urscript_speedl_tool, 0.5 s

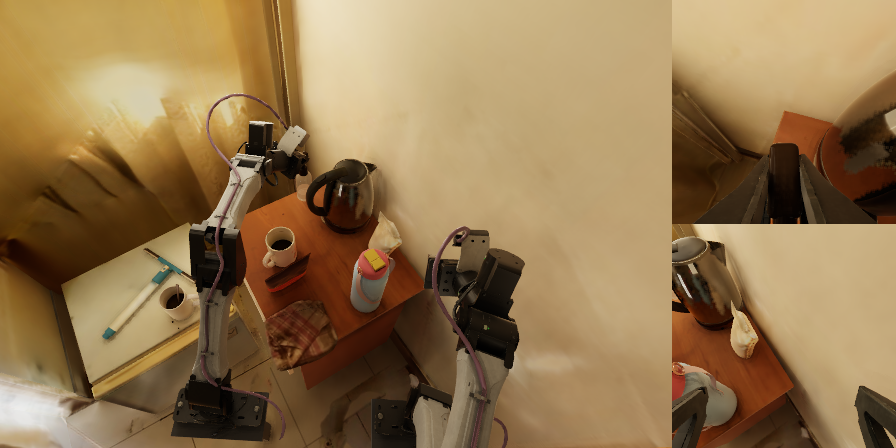R 258 691 356, 1 57 82, 100 2 -3, 90. L -81 800 737, 58 55 60, 74 -3 -68, 15. Camera 1000, 2 84 54, 100 -2 0

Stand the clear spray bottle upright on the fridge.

speedl(in_tool([0.000, 0.000, 0.000, 0.00, 0.00, 0.00]), a=5) # right
rq_move(0) # right
speedl(in_tool([0.003, 0.000, -0.002, 0.00, 0.00, 0.00]), a=5) # left
rq_move(255) # left
